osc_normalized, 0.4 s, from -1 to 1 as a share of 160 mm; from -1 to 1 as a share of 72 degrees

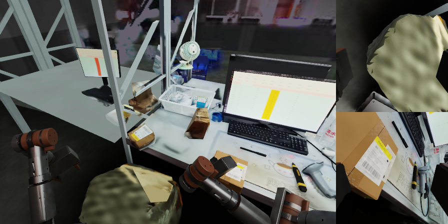R 586 -245 141, 56 -67 -50, 0 -60 80, 72. L 587 443 109, 31 -1 -95, 61 -76 21, 72. Base. Camera 146 1 721, 83 0 -55, 0 -100 -1

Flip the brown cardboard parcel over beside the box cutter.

[-0.104, 0.082, -0.398, -0.268, -0.053, 0.185, -0.99, 0.000, 0.000, 0.000, 0.000, 0.000, 0.000, -1.00, 0.000, 0.000, 0.000]
